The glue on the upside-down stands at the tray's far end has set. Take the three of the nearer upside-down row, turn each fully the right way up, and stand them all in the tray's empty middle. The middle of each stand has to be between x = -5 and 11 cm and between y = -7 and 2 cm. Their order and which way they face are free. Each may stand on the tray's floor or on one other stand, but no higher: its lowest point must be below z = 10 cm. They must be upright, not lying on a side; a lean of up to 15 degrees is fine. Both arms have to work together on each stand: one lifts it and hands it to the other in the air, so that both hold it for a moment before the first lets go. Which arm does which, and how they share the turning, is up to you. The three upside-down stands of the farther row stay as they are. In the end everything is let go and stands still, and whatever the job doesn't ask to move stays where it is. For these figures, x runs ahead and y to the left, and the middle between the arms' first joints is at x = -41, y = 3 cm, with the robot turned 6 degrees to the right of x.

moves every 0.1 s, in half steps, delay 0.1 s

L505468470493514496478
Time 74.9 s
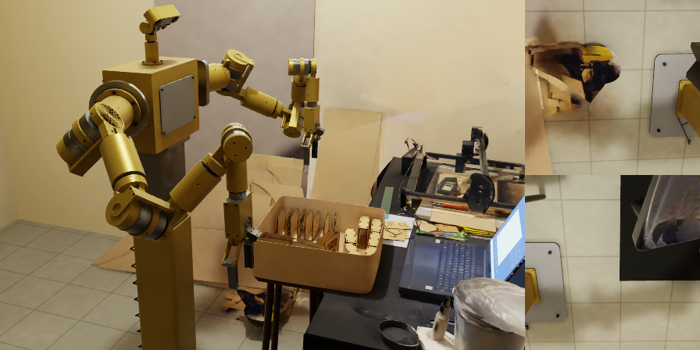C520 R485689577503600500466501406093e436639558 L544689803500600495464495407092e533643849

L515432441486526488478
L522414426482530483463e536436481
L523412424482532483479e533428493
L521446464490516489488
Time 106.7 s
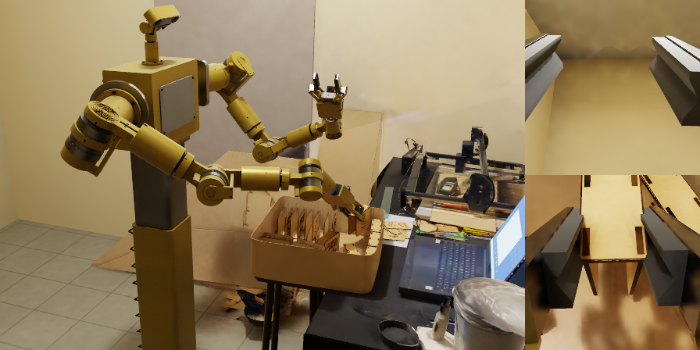C520 R574694695546566559581496441029e464638624 L547584719483430430403499525055e508674815

R480414480513500492490
R472422477522498488490
R465436472529500488490
R464438471532500488490
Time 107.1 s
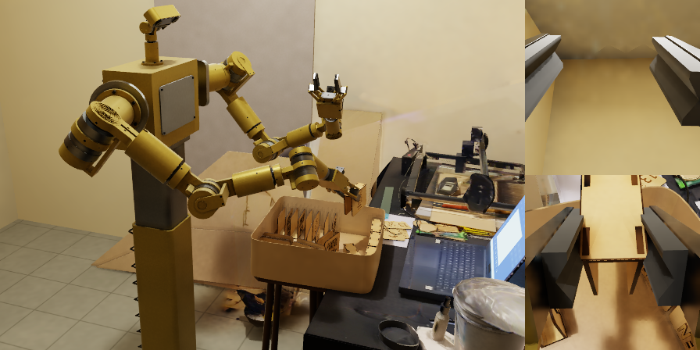C520 R569675692549556567581498442028e460646616 L547584719483430430403499525055e508674815

R461444472532500488490
R461440472532500488490
R461440472534500489490
R461438472534500489490
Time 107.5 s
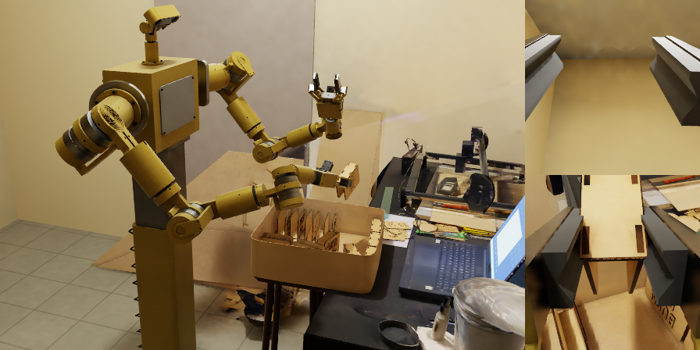C520 R561660687553532578582505443028e450659610 L547584719483430430403499525055e508674815

R463438473532500488490
R463438476532500488490
R462438478534500489490
R460436476534498489490
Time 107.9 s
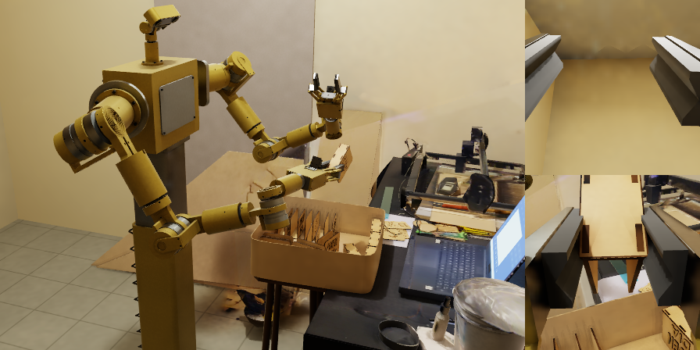C520 R553645682554507584583510445028e442668610 L547584719483430430403499525055e508674815

R460436476534498489490
R462432478534500489490
R464434479534500489490
R462432478535498487490
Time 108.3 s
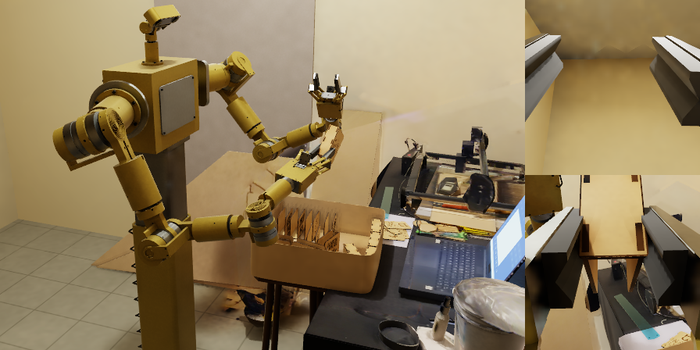C520 R546632678553484583585515449028e436673614 L547584719483430430403499525055e508674815

R462432478535498487490
R464432479534500489490
R464432479534500489490
R461430479535498487490
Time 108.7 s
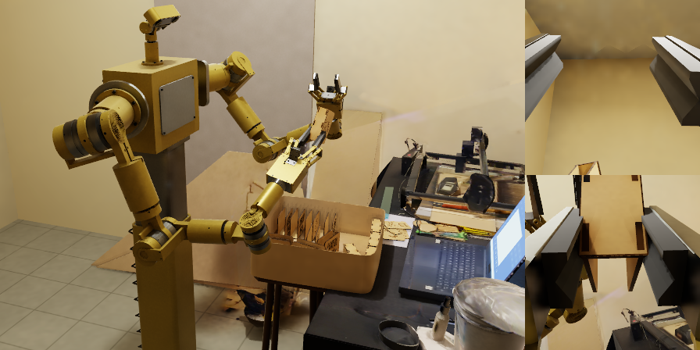C520 R537615672549456575587519454028e431676623 L547584719483430430403499525055e508674815

R477460487522498493490
R495490497507500500490
hold
hold
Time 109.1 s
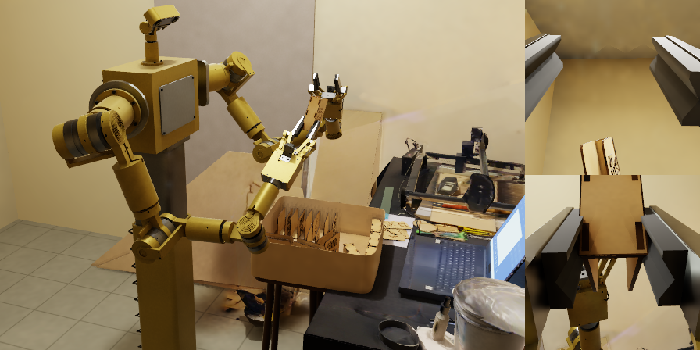C520 R533608670546445570588521458028e429676629 L547584719483430430403499525055e508674815

hold
hold
L503514485503502502500e498500492
L507550445510508507500e499496473
L502590398517514514500e499490451
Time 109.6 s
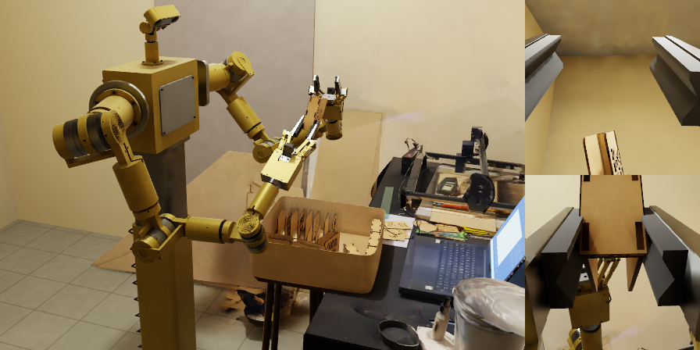C520 R533608670546445570588521458028e429676629 L548588716483432429403497526055e508674814

L483614369522522517500e497486438
L458622367525526516500e498482434
L447602388522526514500e498482441
L455562430513518509500e498486460
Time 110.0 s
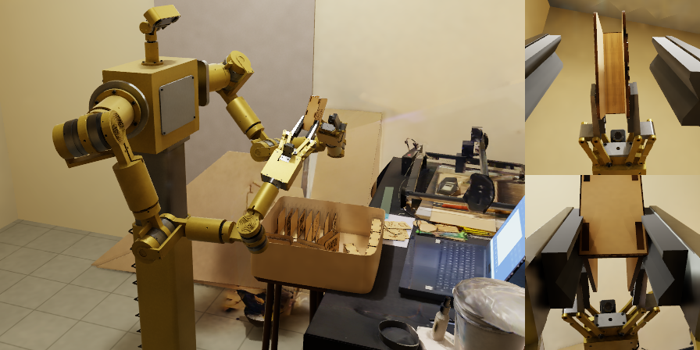C520 R533608670546445570588521458028e429676629 L543611692478443421409482538055e508671804

L478522471505508503500e500492481
L494502494
hold
hold
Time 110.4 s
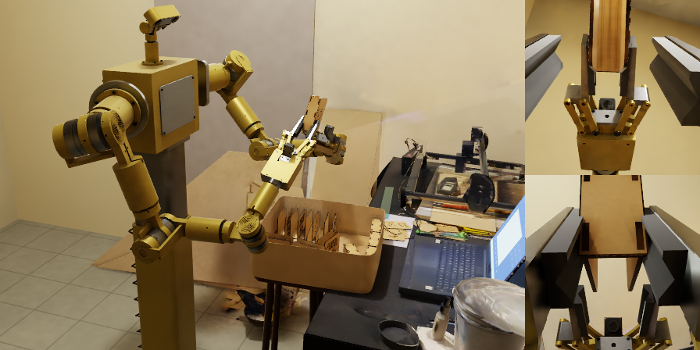C520 R533608670546445570588521458028e429676629 L539617685475446420412478542055e507670799

hold
L496486488
L494472477
L491466473
L491466473
L490466472
